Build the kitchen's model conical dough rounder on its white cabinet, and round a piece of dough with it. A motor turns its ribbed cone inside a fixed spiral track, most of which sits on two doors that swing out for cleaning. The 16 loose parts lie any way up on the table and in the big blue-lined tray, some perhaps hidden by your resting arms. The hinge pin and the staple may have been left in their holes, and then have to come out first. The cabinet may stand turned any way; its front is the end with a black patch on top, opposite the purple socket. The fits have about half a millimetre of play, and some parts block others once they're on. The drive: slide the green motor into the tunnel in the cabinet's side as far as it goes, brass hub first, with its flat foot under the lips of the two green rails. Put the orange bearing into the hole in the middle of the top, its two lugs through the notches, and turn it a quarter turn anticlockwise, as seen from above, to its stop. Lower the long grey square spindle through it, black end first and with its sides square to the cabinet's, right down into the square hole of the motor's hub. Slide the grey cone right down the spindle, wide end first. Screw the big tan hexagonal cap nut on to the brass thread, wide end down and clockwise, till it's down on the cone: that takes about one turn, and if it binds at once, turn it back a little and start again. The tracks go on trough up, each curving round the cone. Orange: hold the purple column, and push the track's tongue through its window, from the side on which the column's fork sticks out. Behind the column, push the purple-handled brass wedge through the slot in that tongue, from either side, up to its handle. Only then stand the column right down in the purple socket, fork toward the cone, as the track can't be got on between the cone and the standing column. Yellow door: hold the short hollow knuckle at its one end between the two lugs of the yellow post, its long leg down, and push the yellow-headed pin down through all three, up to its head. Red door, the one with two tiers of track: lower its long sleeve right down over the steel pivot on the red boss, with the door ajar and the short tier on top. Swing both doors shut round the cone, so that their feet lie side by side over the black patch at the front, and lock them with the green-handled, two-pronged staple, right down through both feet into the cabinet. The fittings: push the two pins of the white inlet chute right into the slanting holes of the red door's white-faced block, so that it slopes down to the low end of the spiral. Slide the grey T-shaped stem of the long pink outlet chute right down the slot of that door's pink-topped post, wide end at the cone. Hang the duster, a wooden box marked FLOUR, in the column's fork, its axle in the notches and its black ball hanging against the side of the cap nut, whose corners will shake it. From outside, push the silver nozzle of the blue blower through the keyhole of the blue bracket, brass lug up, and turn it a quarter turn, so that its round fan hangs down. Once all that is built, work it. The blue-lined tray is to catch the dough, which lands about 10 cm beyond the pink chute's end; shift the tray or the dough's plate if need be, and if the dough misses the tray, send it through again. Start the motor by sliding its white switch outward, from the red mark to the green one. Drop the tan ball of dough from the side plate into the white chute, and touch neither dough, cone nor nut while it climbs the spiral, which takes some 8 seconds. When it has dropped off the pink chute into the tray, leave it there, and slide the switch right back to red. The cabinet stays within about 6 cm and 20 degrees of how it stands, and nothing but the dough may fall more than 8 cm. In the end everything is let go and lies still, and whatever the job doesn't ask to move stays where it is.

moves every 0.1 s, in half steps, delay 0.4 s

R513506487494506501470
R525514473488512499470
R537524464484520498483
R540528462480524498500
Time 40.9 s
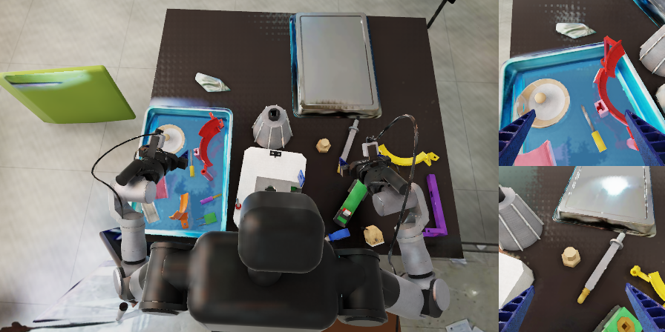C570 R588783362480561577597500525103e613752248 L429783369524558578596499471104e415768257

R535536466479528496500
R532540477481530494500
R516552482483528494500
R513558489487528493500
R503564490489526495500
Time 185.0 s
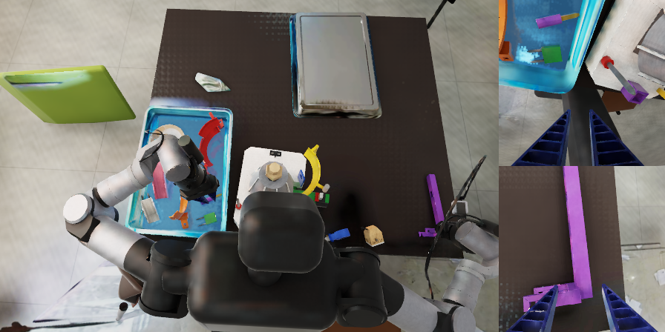C570 R675816307518589542598484491051e619739233 L463783318525596488594479527023e393724293

R500508504 L447522497498536504500
R501506506 L449522495496534504500
R500504504 L472512497498518502500
R500504504 L476510496498516502500e496480498
R500504504 L471512495498526500500e496478500
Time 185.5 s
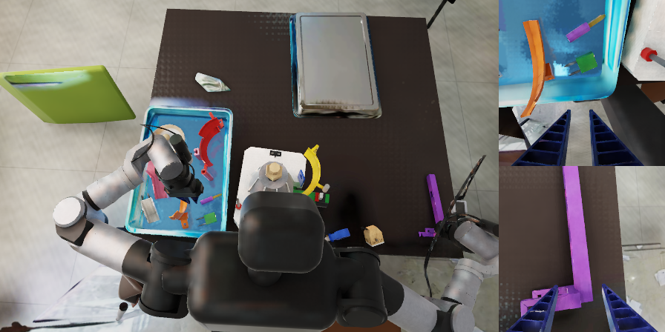C570 R675818308518589542598484491051e619740234 L447788318514598484599485493023e390719289

R498504504 L479508496498516500500
R498504504 L488506497498512500500
R500506504 L485506495498518500500
R500506504 L483506494496518498500
R500506504 L485506495496514498500
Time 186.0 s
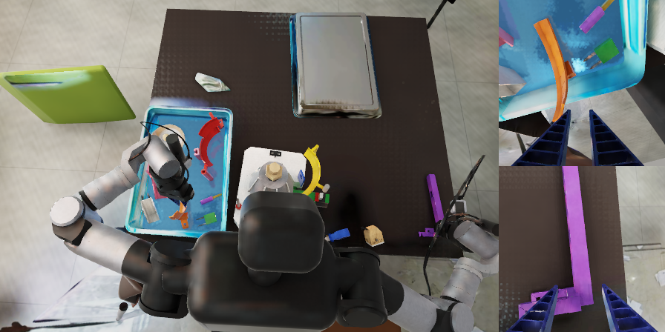C570 R675819308518589542598484491051e619740235 L439792316508598480595486472023e389716288

R500504504 L489506493496512500500e500486502
R500502504 L494504497498506500500e500482504
R498502504 L494500499500506498500
R500504504 L494500497498512498500
R500504504 L493502495496514498500
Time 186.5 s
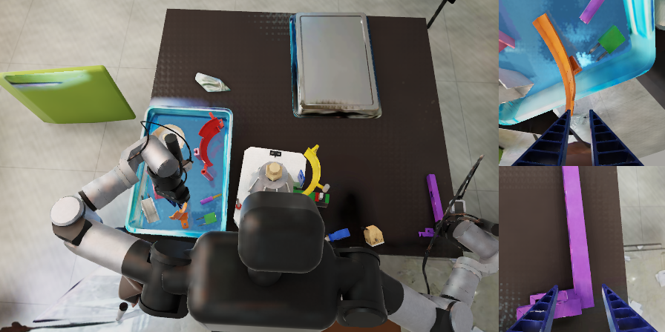C570 R675820309518589542598484491051e619741235 L435793315506597476590484459023e389716288

R498504504 L494502497498512498500
R498502504 L496502498
hold
hold
hold
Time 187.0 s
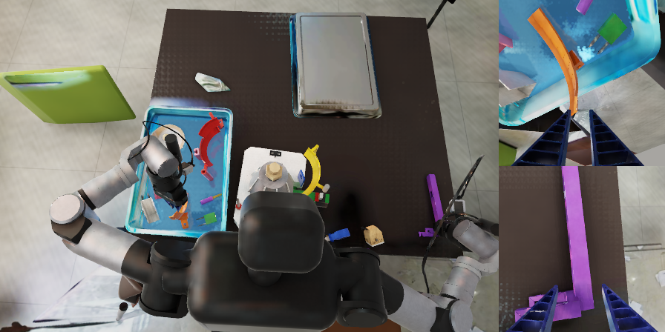C570 R676820309518589542598484491051e619741236 L433793314504596473586483452023e389714288

R503508506502500502500
R505516508
R505522510
R505526514500500502500
R508532515
R506538519
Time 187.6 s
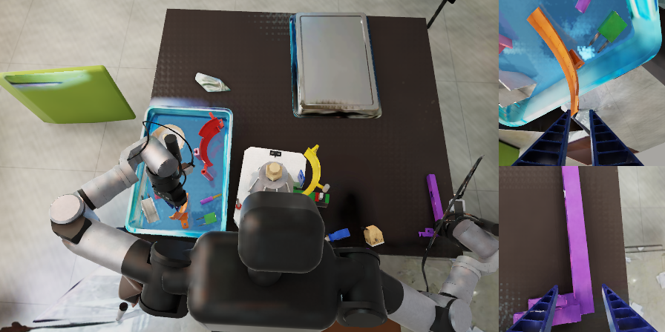C570 R676821310517589543598485492051e619742237 L433793313504596473585482450023e389714288

R504532516
R503524512
R503512506500500500460
R498504502500500500460
R500500500500500500463
